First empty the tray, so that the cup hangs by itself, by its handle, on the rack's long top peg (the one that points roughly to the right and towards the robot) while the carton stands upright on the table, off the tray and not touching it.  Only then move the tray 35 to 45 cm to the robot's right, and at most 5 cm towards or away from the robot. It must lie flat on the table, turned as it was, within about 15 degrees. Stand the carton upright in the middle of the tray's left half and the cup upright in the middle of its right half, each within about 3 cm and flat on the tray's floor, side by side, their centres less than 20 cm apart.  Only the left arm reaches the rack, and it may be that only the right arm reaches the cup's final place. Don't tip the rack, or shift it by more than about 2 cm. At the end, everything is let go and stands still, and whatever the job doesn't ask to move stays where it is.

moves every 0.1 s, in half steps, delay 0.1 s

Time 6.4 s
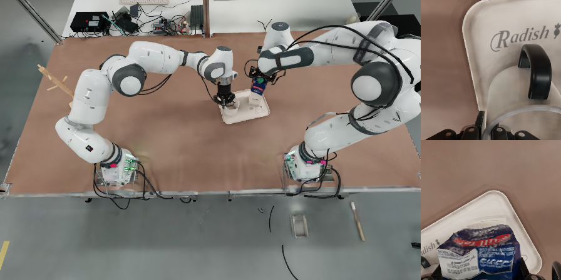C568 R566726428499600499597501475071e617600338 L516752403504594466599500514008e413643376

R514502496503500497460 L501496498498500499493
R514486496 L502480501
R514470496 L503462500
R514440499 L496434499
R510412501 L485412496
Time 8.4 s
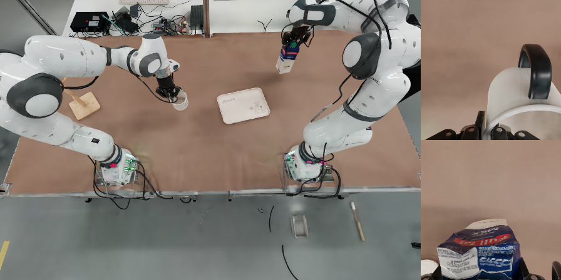C568 R616710481501600503599499516071e623606363 L433724398505597478600496503008e371600327

R532536589494482500490 L332450473512510489493
R509540560494488500490 L334450473513512488493
R495540540494492500490 L334450473514514486493
R485524527496496502490 L332450473517518486493
R484508523 L326448477520520488493
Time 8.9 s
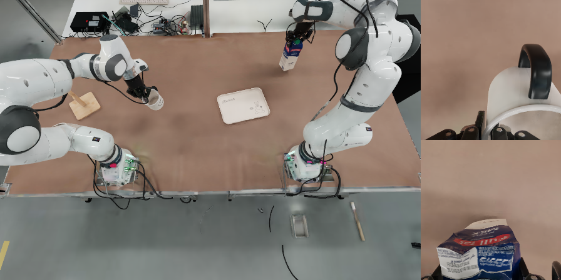C568 R622717489501600501597499522071e625612374 L400718394510598485599489497008e361603300

R484498523 L324448480525520489493
R484494523 L322448481526522491493
R483494520 L324448483529522490493
R483498517 L323448484529524490493
R485500511 L323446484530524489493
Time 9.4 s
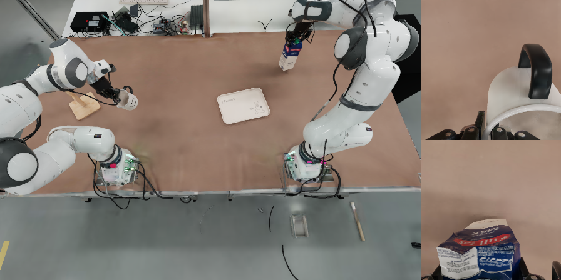C568 R622717491501600502597499523071e625613375 L365712391516599498597484483008e358614277

R489502504 L320446484529524490493
R494500500 L317446485529524490493
L314446485528524492493
R500498497 L312442488526524491493
R498498496 L307440487525522492493
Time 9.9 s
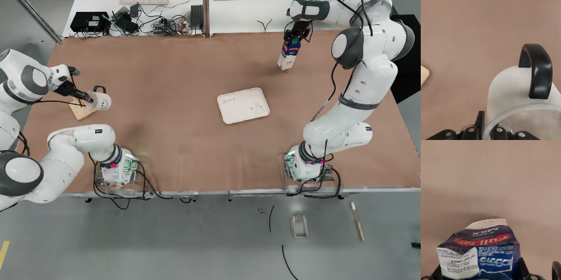C568 R621717493501600500597499524071e625615377 L333706388526595516592481466008e359621268

R497498495 L311444501526526491493
R495498496 L314452513527530489493
R495498496 L340462532527534489493
R498498496 L367466550527536489493
R498498496 L399468561525534489493
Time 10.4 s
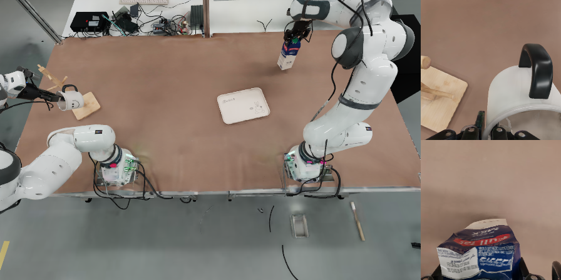C568 R620717492500600500597500523071e625615377 L303700390540585534581484444008e347621271

R501498496 L419464565525530489493
R501498496 L437464554521524491493
R501498496 L447464542516518493493
R501498496 L459466523509512495493
R501498496 L468466513504506498493
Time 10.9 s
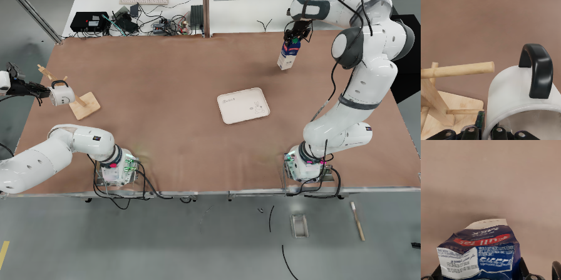C568 R620717492500600500597500523071e625615377 L297700397549578538572487432008e333621276

R501498496 L474468507
R501498496 L476470506
R501498496 L476470506
R500498497 L478472505
R500498497 L478476505
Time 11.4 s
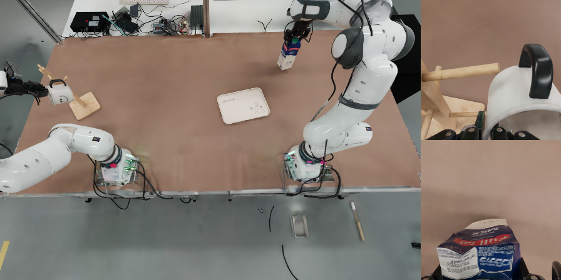C568 R620717492500600500597500523071e625615377 L295697398551577539572487431008e332620278

R500500497 L483484504
L492492504
hold
hold
hold
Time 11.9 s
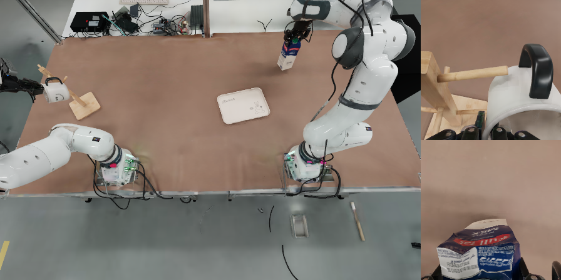C568 R620717492500600500597500523071e625614377 L293696398549579537571487431008e332618281

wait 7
L503498500
L503498500
L504498501
L503500500
L503500500
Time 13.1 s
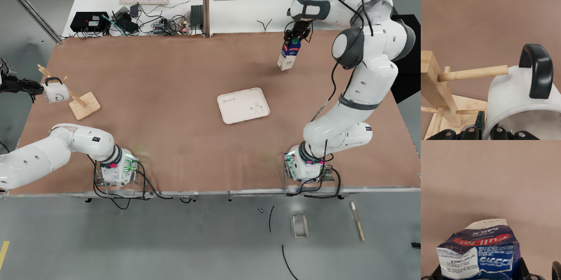C568 R620717492500600500597500523071e625614377 L293695398550578538572487431008e332619280

L503502500
hold
hold
hold
hold
